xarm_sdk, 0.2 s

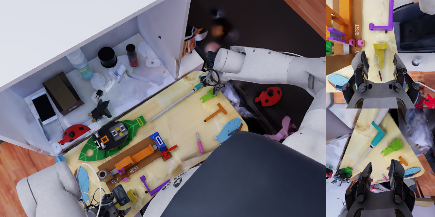R 375 -360 82, 12 12 -99, -70 -69 -17, 47. L 192 180 47, 0 -64 -77, -100 -1 0, 71. Camera 131 39 1150, 25 -17 -95, -57 -82 0
right.set_servo_cartesian([375.4, -359.9, 82.3, -170.2, 0.3, -45.4])
right.set_gripper_position(318)
left.set_servo_cartesian([191.9, 180.5, 46.9, 179.9, -40.0, -89.5])
left.set_gripper_position(479)

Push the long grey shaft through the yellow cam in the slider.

right.set_servo_cartesian([383.4, -371.3, 79.6, -171.7, 2.3, -54.0])
right.set_gripper_position(322)
left.set_servo_cartesian([192.1, 180.6, 46.9, 179.8, -40.0, -89.4])
left.set_gripper_position(488)
